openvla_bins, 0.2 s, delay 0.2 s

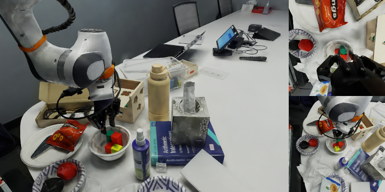R -133 115 717, 2 85 53, 55 -45 70, 43. Camera 558, -4 -85 -53

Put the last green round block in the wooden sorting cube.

128 128 128 128 128 128 125
